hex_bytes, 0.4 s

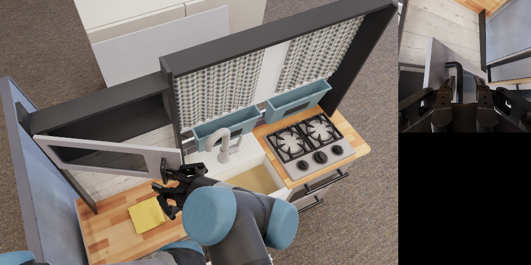R -83 624 273, -73 50 48, -55 0 -84, 28. Camera 1034, -1 84 54, 100 1 0

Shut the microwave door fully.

74957592C77580D7B4ABD
